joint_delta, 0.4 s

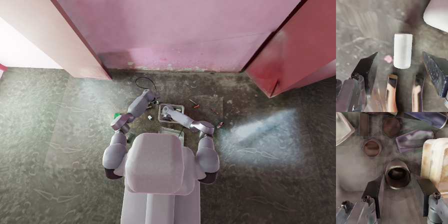R joints -23 78 -49 62 120 -29 63, 406 -15 26, 0 0 -100, -8 -100 0, 35. L joints 21 -74 25 -47 16 37 46, 589 123 66, 22 -10 -97, -91 -37 -17, 53. Camera 40 -36 1433, 30 2 -95, 4 -100 -1

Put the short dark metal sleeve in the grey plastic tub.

R505491504522514499519501 L500500500500500500500499
